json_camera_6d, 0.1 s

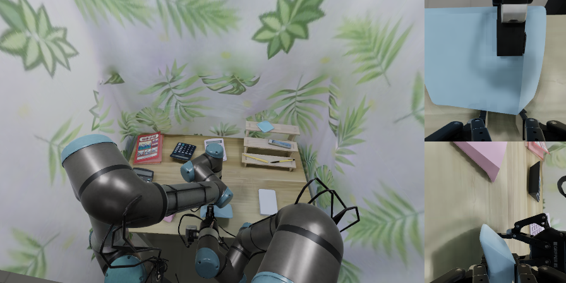R -8 313 919, 3 -22 98, 6 -97 -22, 31. L -1 285 1013, -4 81 58, -100 -7 2, 41. Camera 986, 2 -63 -77
{"right": {"position": [-0.008, 0.313, 0.919], "rotation": [-0.998, -0.065, 0.016, 0.060, -0.974, -0.216], "gripper": 0.031}, "left": {"position": [-0.001, 0.285, 1.013], "rotation": [-0.059, 0.582, -0.811, -0.997, -0.067, 0.024], "gripper": 0.041}}

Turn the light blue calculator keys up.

{"right": {"position": [-0.007, 0.297, 0.887], "rotation": [-0.985, -0.167, -0.044, 0.172, -0.973, -0.156], "gripper": 0.000}, "left": {"position": [-0.008, 0.245, 0.991], "rotation": [-0.040, 0.590, -0.806, -0.999, -0.051, 0.012], "gripper": 0.040}}
